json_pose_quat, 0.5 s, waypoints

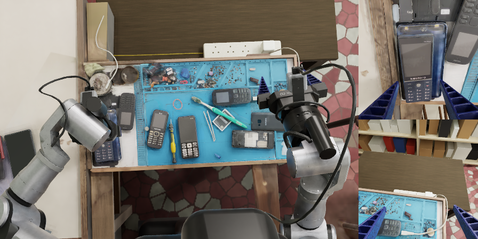R 438 -227 201, 80 11 -59, 15 -99 2, 103. L 311 264 48, 0 -1 -100, 8 -100 1, 65. Camera 225 52 1417, 9 -1 -100, -4 -100 0
{"right": {"position": [0.438, -0.227, 0.201], "rotation": [0.023, -0.889, -0.071, -0.451], "gripper": 0.103}, "left": {"position": [0.311, 0.264, 0.048], "rotation": [0.003, 0.999, 0.041, 0.001], "gripper": 0.065}}

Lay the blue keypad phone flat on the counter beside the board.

{"left": {"position": [0.309, 0.265, 0.024], "rotation": [0.003, 0.999, 0.039, 0.000], "gripper": 0.064}}
